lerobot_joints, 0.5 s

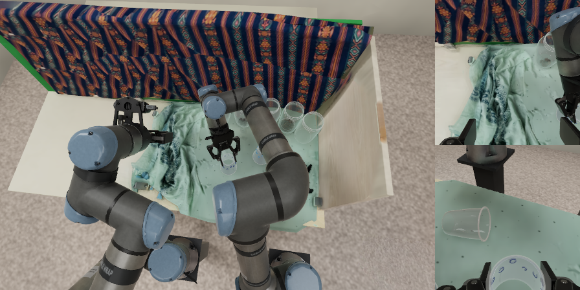R joints 111 -54 78 -65 -93 177, 400 60 114, -68 -32 -66, -42 91 0, 56. L joints 72 -127 111 -101 -81 -17, 371 283 433, 47 1 -88, 1 -100 0, 88. Camera 112 12 1097, 34 10 -93, 12 -99 -6
{"right_j1.pos": 111.0, "right_j2.pos": -54.5, "right_j3.pos": 77.8, "right_j4.pos": -65.3, "right_j5.pos": -93.2, "right_j6.pos": 177.1, "right_grip.pos": 63, "left_j1.pos": 72.2, "left_j2.pos": -126.7, "left_j3.pos": 111.2, "left_j4.pos": -101.4, "left_j5.pos": -81.2, "left_j6.pos": -16.9, "left_grip.pos": 100}

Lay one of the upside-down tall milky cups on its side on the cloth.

{"right_j1.pos": 111.0, "right_j2.pos": -55.1, "right_j3.pos": 77.1, "right_j4.pos": -64.0, "right_j5.pos": -93.2, "right_j6.pos": 177.1, "right_grip.pos": 63, "left_j1.pos": 72.2, "left_j2.pos": -126.7, "left_j3.pos": 111.2, "left_j4.pos": -101.4, "left_j5.pos": -81.2, "left_j6.pos": -16.9, "left_grip.pos": 100}
